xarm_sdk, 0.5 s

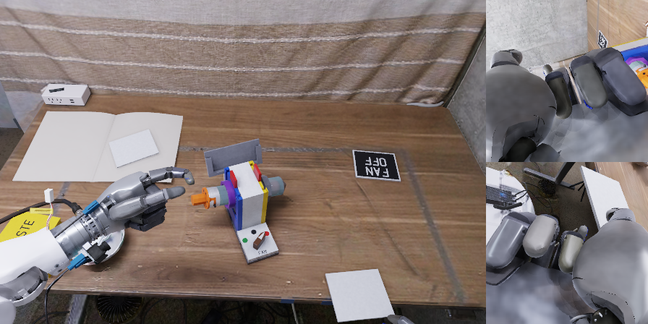R 273 -336 10, 70 72 -5, 9 -2 100, 36, tips -15 -144 236, -12 -184 235, 4 -138 136, 28 -137 128, 36 -151 114. L 394 87 344, -16 -98 15, 84 -21 -49, 35, tips -57 146 222, -54 189 223, -24 140 124, -1 144 121, 16 150 113. Camera 27 -1 824, 66 -2 -75, -1 -100 1
right.set_servo_cartesian([272.9, -335.5, 9.8, 92.7, -4.8, 135.5])
right.set_gripper_position(321)
right.move_thumb(-15.3, -144.1, 236.3)
right.move_index(-11.9, -183.9, 235.5)
right.move_middle(3.6, -138.4, 136.1)
right.move_ring(28.4, -136.7, 127.7)
right.move_little(36.3, -150.9, 114.0)
left.set_servo_cartesian([393.8, 87.0, 343.8, -73.0, 59.1, -174.6])
left.set_gripper_position(317)
left.move_thumb(-56.9, 145.6, 221.7)
left.move_index(-53.7, 188.8, 222.6)
left.move_middle(-24.2, 140.3, 124.5)
left.move_ring(-0.6, 143.8, 121.0)
left.move_little(16.1, 150.3, 113.3)

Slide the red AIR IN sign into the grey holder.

right.set_servo_cartesian([280.2, -328.7, 3.7, 92.8, -5.4, 134.6])
right.set_gripper_position(345)
right.move_thumb(-15.4, -144.3, 236.3)
right.move_index(-11.6, -183.2, 235.3)
right.move_middle(3.6, -138.4, 136.0)
left.set_servo_cartesian([393.9, 87.1, 343.9, -73.0, 59.2, -174.6])
left.set_gripper_position(307)
left.move_thumb(-57.3, 145.0, 221.8)
left.move_index(-53.7, 188.6, 222.6)
left.move_little(16.0, 150.4, 113.2)
